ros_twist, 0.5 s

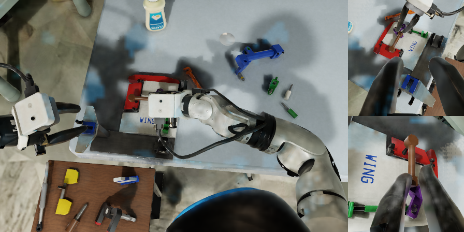R 373 -14 67, 58 52 -62, 81 -32 49, 17. L 323 143 205, 12 -79 -61, -99 -2 -17, 26. Camera 111 33 661, 33 -11 -94, -32 -95 0

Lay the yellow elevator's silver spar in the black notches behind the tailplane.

right_twist: {linear: {x: 0.001, y: 0.001, z: 0.000}, angular: {x: 0.00, y: -0.01, z: 0.00}}
right_gripper: {position: 0.016}
left_twist: {linear: {x: 0.000, y: 0.000, z: 0.000}, angular: {x: 0.00, y: 0.00, z: 0.00}}
left_gripper: {position: 0.027}
